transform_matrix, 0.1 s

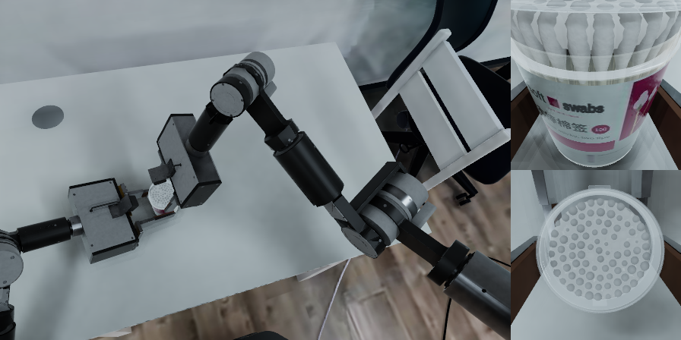R 501 78 77, -4 38 -92, 99 11 0, 58. L 499 86 29, 16 -93 -34, -98 -18 1, 53. Camera 226 87 761, 37 -26 -89, -29 -94 16
right matrix: -0.097 0.994 -0.044 0.501 0.917 0.107 0.383 0.078 0.386 -0.003 -0.923 0.077; gripper: 0.058
left matrix: 0.066 -0.984 0.163 0.499 -0.335 -0.176 -0.926 0.086 0.940 0.007 -0.341 0.029; gripper: 0.053

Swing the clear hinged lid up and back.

right matrix: -0.094 0.994 -0.051 0.501 0.888 0.107 0.447 0.074 0.450 -0.004 -0.893 0.087; gripper: 0.053
left matrix: 0.066 -0.984 0.163 0.500 -0.335 -0.176 -0.926 0.086 0.940 0.007 -0.341 0.029; gripper: 0.046
